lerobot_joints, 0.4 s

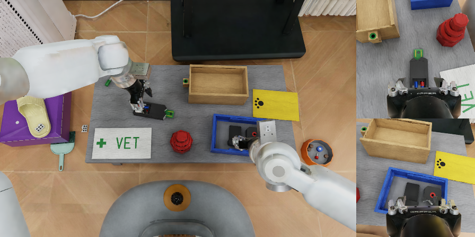R joints -38 23 -23 132 113 -32 71, 391 -237 370, 48 -4 -88, 7 -99 8, 65. L joints -44 -69 114 -78 -61 9 46, 516 101 353, -6 -25 -97, -98 20 1, 69. Camera 155 -4 1198, 34 0 -94, -1 -100 0
{"right_j1.pos": -37.6, "right_j2.pos": 23.0, "right_j3.pos": -23.3, "right_j4.pos": 131.8, "right_j5.pos": 112.5, "right_j6.pos": -32.3, "right_j7.pos": 71.5, "right_grip.pos": 64, "left_j1.pos": -43.7, "left_j2.pos": -68.9, "left_j3.pos": 114.1, "left_j4.pos": -78.0, "left_j5.pos": -60.8, "left_j6.pos": 9.2, "left_j7.pos": 45.7, "left_grip.pos": 68}

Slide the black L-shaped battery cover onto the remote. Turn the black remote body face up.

{"right_j1.pos": -30.2, "right_j2.pos": 27.5, "right_j3.pos": -26.4, "right_j4.pos": 129.5, "right_j5.pos": 127.2, "right_j6.pos": -28.3, "right_j7.pos": 80.2, "right_grip.pos": 65, "left_j1.pos": -43.7, "left_j2.pos": -68.9, "left_j3.pos": 114.1, "left_j4.pos": -78.0, "left_j5.pos": -60.8, "left_j6.pos": 9.2, "left_j7.pos": 45.7, "left_grip.pos": 69}
